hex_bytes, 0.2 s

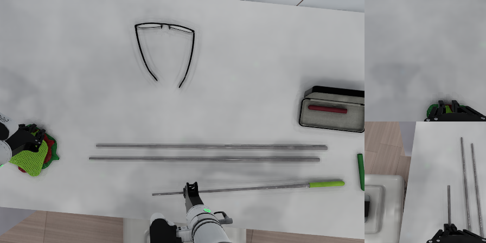R -6 800 -213, -18 98 10, -2 -10 99, 4. L -385 830 -68, 13 97 23, 87 0 -50, 19. Camera 860, -2 100 -5, 100 2 0

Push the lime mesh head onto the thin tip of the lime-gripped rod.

800800800800800800FFF80280881C800800800AB6
